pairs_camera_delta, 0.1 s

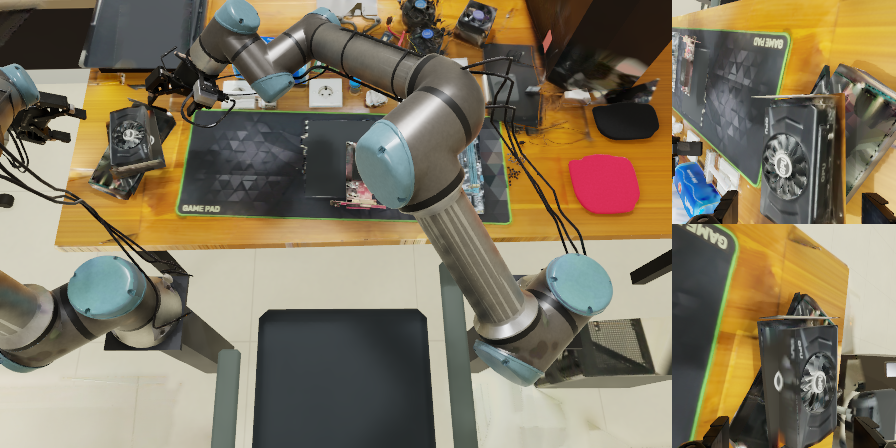R -376 -262 1169, -65 41 64, -74 -12 -66, 88. L -572 -215 1150, 69 10 71, -67 44 60, 87. Camera 1121, -1 -38 -92

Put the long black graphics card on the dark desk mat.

R: position x=-29 y=+8 z=-1 rotation rx=-0.6 ry=-3.8 rz=-0.5 | L: position x=+0 y=+0 z=+0 grip=+1
